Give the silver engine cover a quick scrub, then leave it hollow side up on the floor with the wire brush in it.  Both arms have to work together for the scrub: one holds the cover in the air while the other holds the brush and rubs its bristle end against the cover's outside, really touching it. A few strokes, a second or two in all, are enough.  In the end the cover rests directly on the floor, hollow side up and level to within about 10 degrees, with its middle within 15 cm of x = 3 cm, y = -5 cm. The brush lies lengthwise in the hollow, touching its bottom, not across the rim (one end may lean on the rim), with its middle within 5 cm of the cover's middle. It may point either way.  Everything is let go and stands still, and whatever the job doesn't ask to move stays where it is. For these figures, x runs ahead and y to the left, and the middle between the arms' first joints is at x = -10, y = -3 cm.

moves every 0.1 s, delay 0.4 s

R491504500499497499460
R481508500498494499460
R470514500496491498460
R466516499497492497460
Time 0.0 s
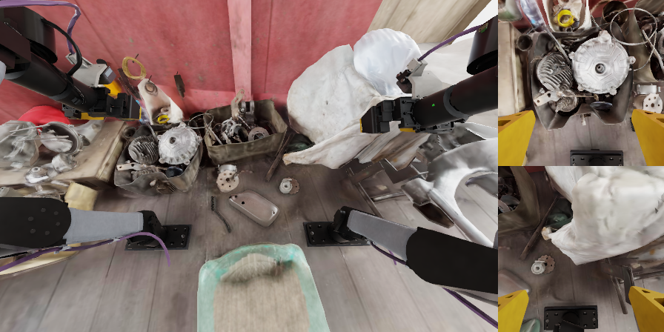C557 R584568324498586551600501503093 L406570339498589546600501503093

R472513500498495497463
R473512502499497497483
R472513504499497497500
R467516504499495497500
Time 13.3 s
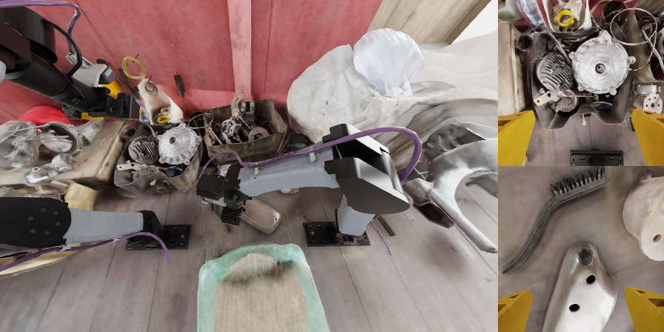C557 R484641296489598514518488598086 L406570339498589546600501503093

R502514508
R503515507
R503513507501500500500
R502513507
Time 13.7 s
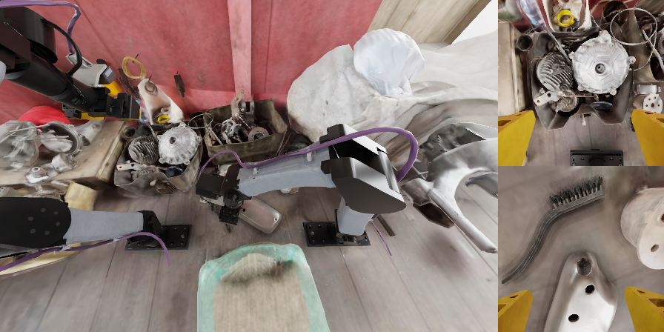C557 R482642297486598515519488597086 L406570339498589546600501503093

R502513507
R502513506
R503514505
R502515505
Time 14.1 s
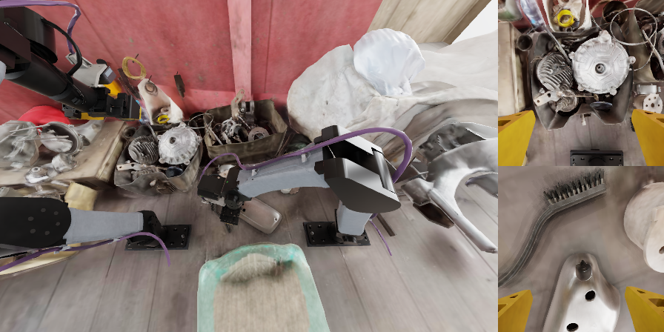C557 R483645297487598514520488597086 L406570339498589546600501503093

R502513506
R501513506
R501513506
R502512505
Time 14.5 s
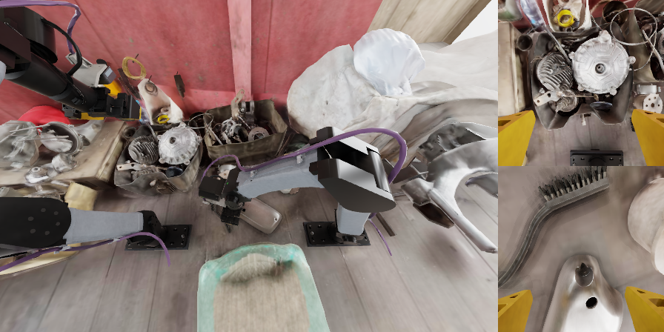C557 R483647297487598514520488597086 L406570339498589546600501503093

R502513505
R502513506
R502512506
R502513505
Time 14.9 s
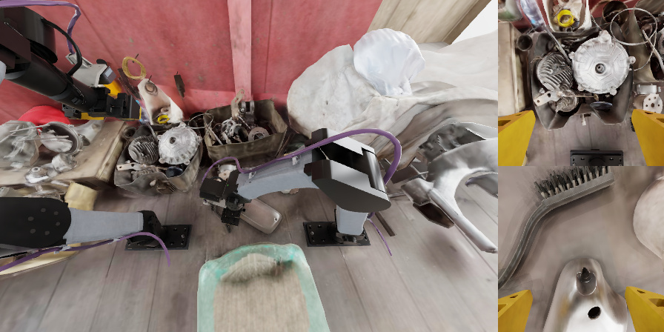C557 R483650297487598514520488597086 L406570339498589546600501503093

R502513505
R502513505
R504513505501499500500
R500500500500500500500
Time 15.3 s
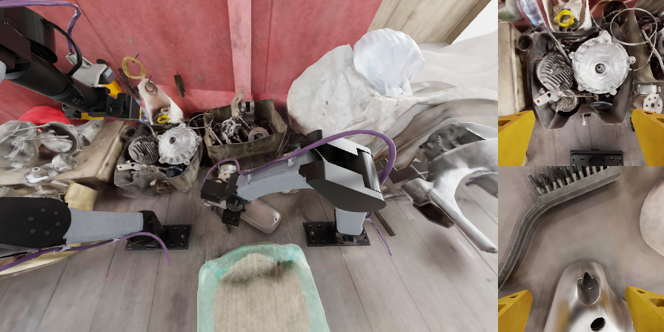C557 R483652297487598514520488597086 L406570339498589546600501503093

hold
R500499500
R499499502
R499499502500500501460
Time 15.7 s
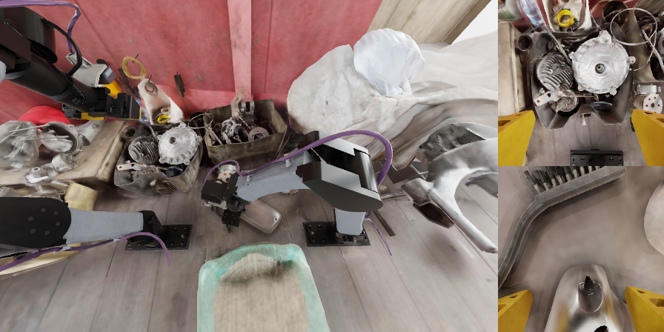C557 R483653297487598514520488597086 L406570339498589546600501503093

R499499502500500501460
R499499502500500501460
R499500500499500501460
R499500500499500501460
R499500499499500501460
R499487499 L500500500500500500460
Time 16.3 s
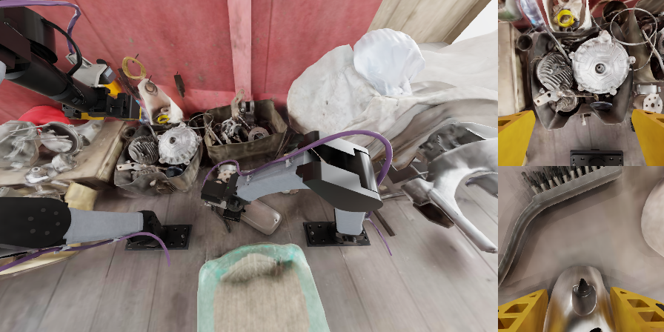C557 R483653298487598515520487597056 L406570339498589546600501503093

R499474499 L500500500500500500460
R500459500 L502500499501501499473
R500446500 L505500498502502499493
R501438500 L507501498502503498500
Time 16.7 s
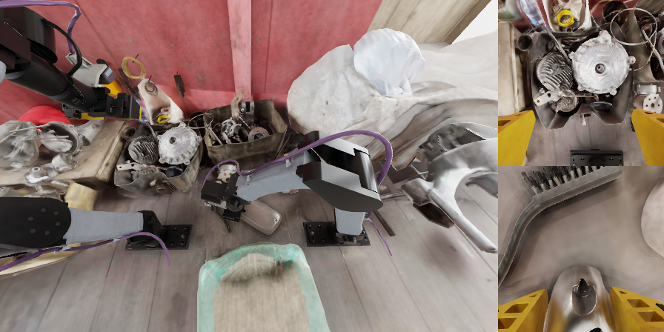C557 R483653298487598515520487597056 L406570339498589546600501503074

R502436500502497509490 L513500496505506497500
R506439499504494515490 L518497495508509495500
R509442500506492520490 L525495493512513493500
R509446501508490522490 L530494493514515492500
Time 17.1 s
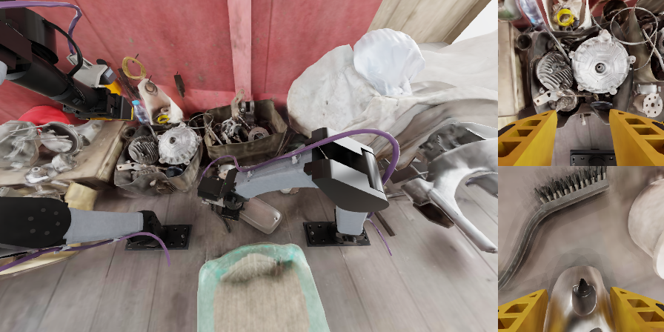C557 R482646298488598515520487597056 L406571338498589545600501503048

R502448505509489525490 L535494493515518491500
R495447508510489528490 L539494494517521490500
R493445510510489531490 L543494494518523489500
R492443510510488532490 L545494494519524489500
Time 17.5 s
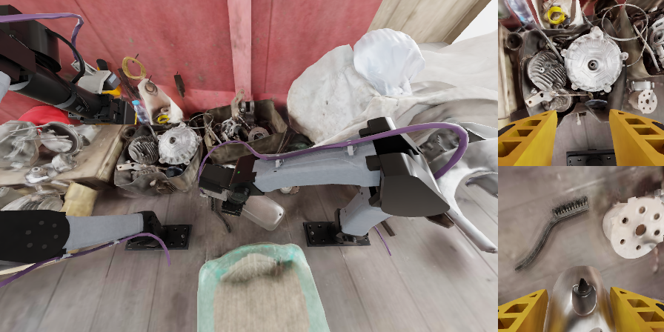C557 R484629297475595518519486597056 L410572336504588548600496497048

R491441510510488533490 L547493494520524488500
R491439510511487534490 L547492494520524488500
R491437510512487534490 L546491493520524488500
R492435510512486535490 L546490493521524488500
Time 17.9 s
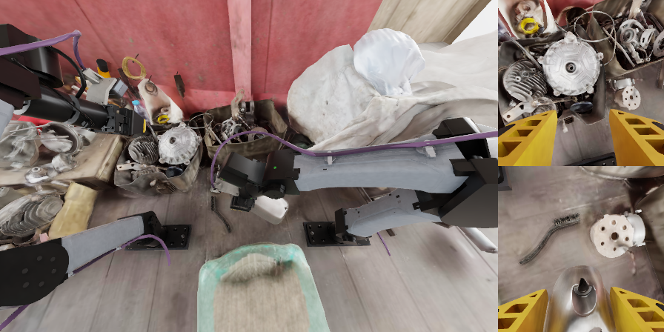C557 R488617299455587522515482597056 L419574332520581556598489481048

R492433510513486536490 L545489493521524488500
R494431510514485537490 L545489492521524487500
R496429509515484538490 L545488492521524487500
R497426508516484538490 L545488491521524487500
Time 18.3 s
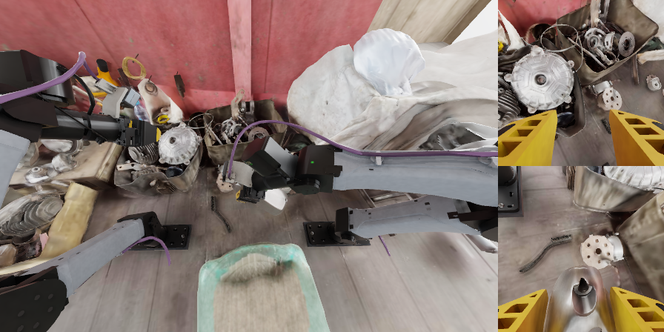C557 R490606303436573524512479597056 L432576329540569560590482461048

R498423507518484539490 L545487490521523486500
R500421506519483540490 L544486491521522486500
R503420505520483540490 L543486490520522485500
R506418504521483540490 L542484490520521485500
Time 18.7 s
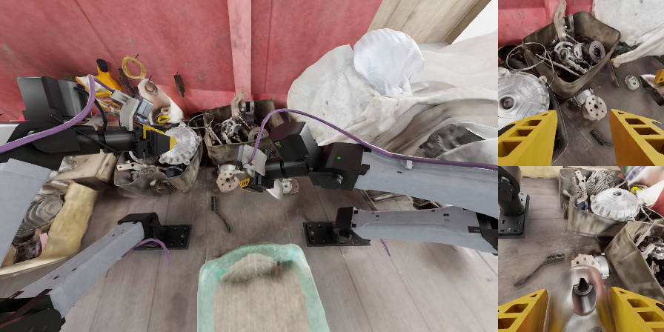C557 R494594309418552522512477597056 L446578325561554558576481437048

R508416501523482540490 L541484490520521485500
R506427494521485533490 L529481493517515488500
R508428493522485533490 L528481492517515488500
R509435492520486530490 L531481491518516487500
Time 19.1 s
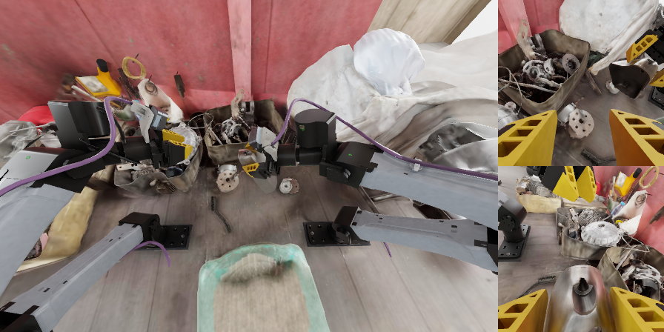C557 R496583315406528520513475596056 L459580322578539549559483421048

R513440496519487529490 L538487486519520486500
R512449493518490523490 L536486486519520486500
R509456486517491517490 L531482489518518486500
R507463482516493513490 L524482492516514488500
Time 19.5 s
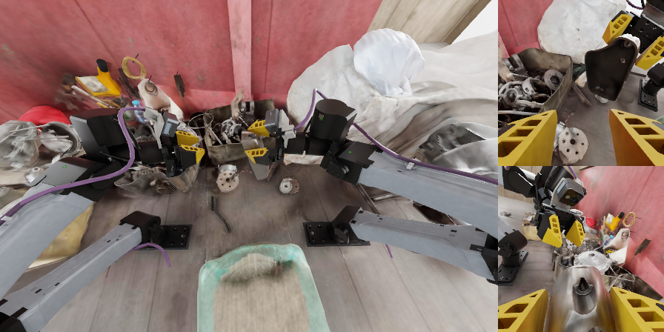C557 R497572318401506514512471595056 L467579321587527542547488412048

R507469484514495511490 L520483492514512489500
R507472487513497510490 L517484491513511490500
R507474488513497509490 L515486491511510492500
R507476488513497508490 L513487490510509493500
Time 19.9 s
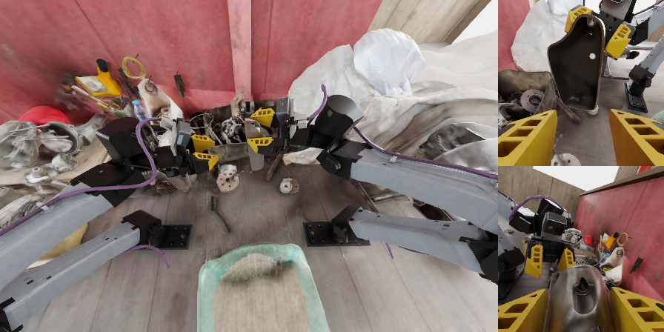C557 R498565320401492509511469594056 L477580317595514528529495404048

R507476488512497508490 L508489491508506494500
R507476489512498508490 L507491491507506494500
R507476490512498508490 L508493492506506495500
R507476490512498508490 L510495492506507495500
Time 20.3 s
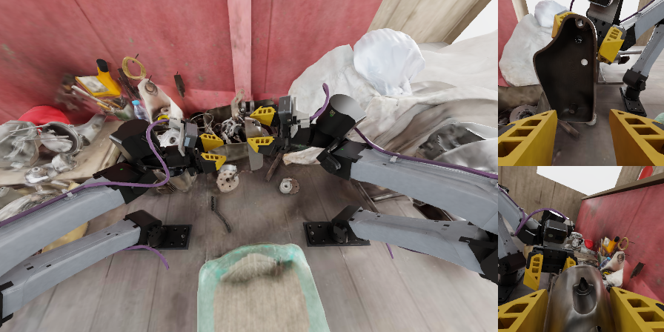C557 R498564320401490507510468594056 L483579317598507521521500402048

R507476490512498508490 L509495492506507496500
R507476490512498508490 L505494492505506496500
R507476490512498508490 L503494493504504497500
R506477491512499508490 L502495493503504497500
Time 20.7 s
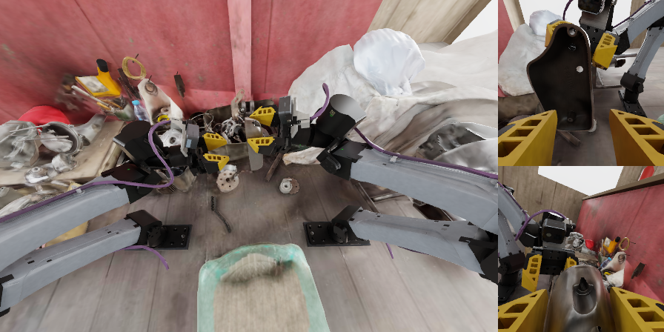C557 R498564319401490507509468594056 L485578316599502517517504402048

R506479492511500507490 L501497493502503498500
R505483493509500506490 L501498494502503498500
R504487495507500505490 L501498494502503499500
R503489496506500504490 L501497494502503499500
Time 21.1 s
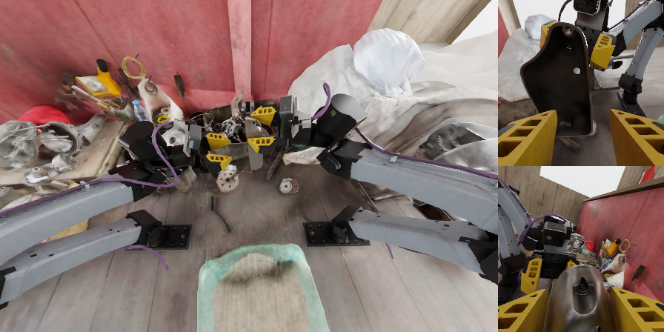C557 R499563319401489505509466594056 L487578316599500514514507401048

R503490497506500504490 L501498494501503499500
R503490497506501504490 L501498494501503499500
R503490497506501504490 L501498494501502499500
R503490498505501504490 L501498494501502499500
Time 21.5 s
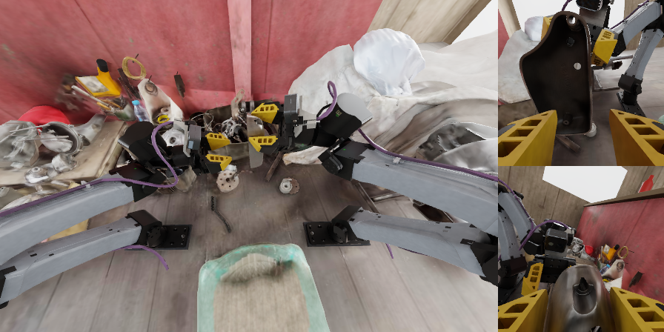C557 R499560317401486504509463592056 L487577315599499514514508401048

R503490498505501504490 L501498495
R503490498505501504490 L501498495
R503490498506501504490 L501498495
R503490498506501504490 L501498495
R502491498505501504490 L501498495
R502492498504501503490 L500498495
R502493498504501503490 L500498496
R502493499504501503490 L500498497
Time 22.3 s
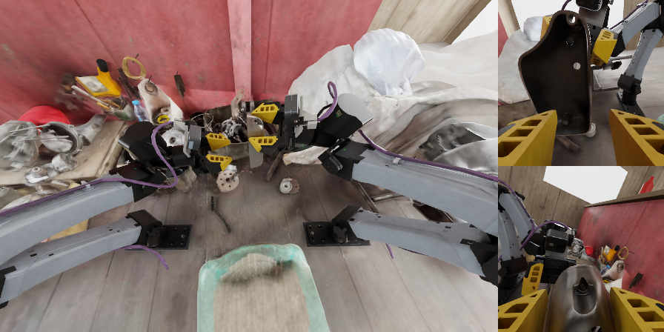C557 R499560317401485503509462592056 L487577315599499513513508401048

R502493499504501503490 L499497497
R502493499503501502490 L499497497
R502493499503501502490 L499497497
R502493499503501502490 L500497497
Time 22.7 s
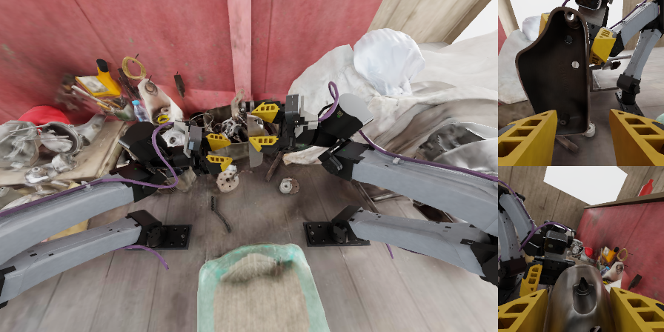C557 R499560317401485503509461592056 L487578315599499513513507401048

R502494499503501502490 L499497497
R502494499503501502490 L499497497
R502494499503501502490 L507499497
R502494499503501502490 L515501497499501498500
R502494499503501502490 L523502498
R501494499503501502490 L525503504497497498500
R501496500502501502490 L520500507498495498500
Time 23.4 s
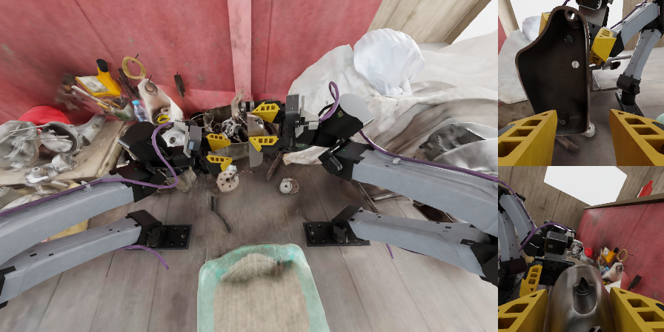C557 R500559317401484503509461592056 L487577314599499512512508401048

R500497501 L517495510500494497500
R500498501 L514492511501494497500
L514490511502495497500
L512487510502495496500
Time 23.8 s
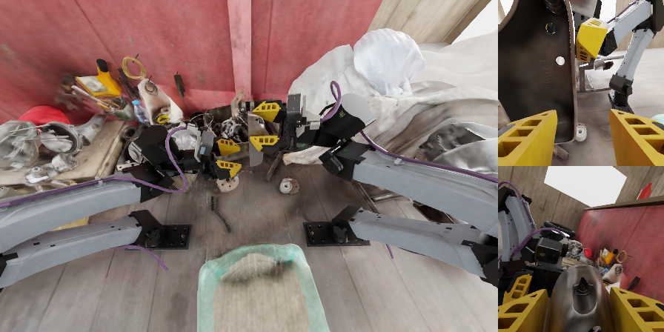C557 R500558317401483503509460591056 L494580311600500507507504400048

L511484510503496496500
L511483510503496496500
L511483510504497496500
L509484509503497496500
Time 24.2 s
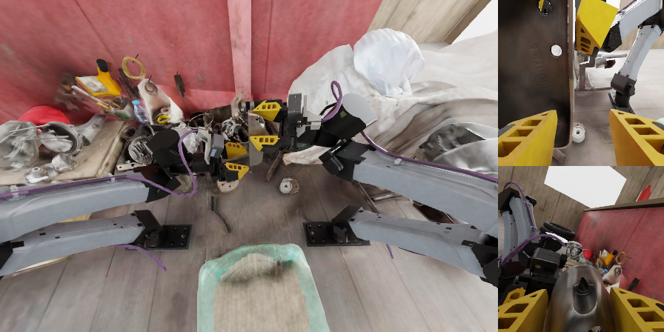C557 R500558316402483503510459591056 L499583312600502509509501400048

L508485508503497496500
L508484508503497496500
L507484507504497496460
L505484508504497496460
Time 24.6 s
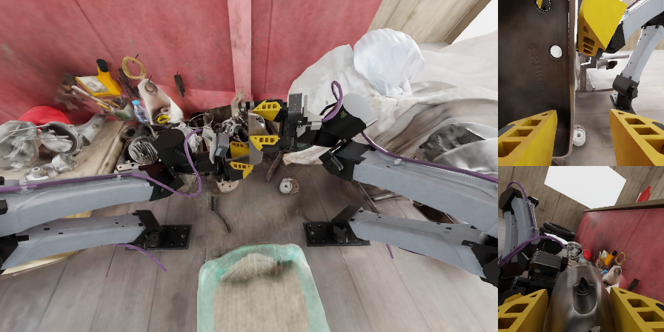C557 R500558316402482502510459590056 L501583312599501510510501401048

L504484507503498496473
R500500503 L504484502504501496494
R500500502 L504484501503501496500
R500500502503501500490 L504484502502501496500
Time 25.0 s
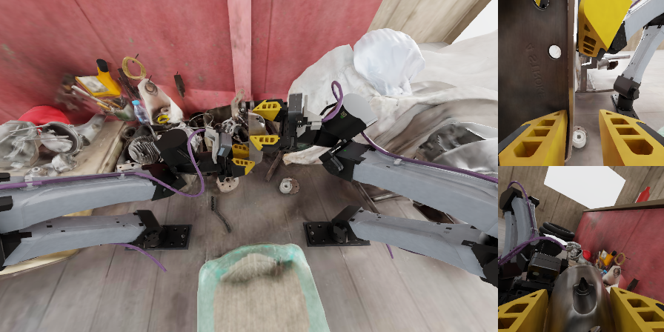C557 R500558316402482502509460591056 L502583314599501514514501401006

R500500502503501500490 L504484502502501496500
R500500502503501500490 L504484502502501496497
R500500502503501500490 L504485502502501496497
R500500502503501500490 L504484502502501496497
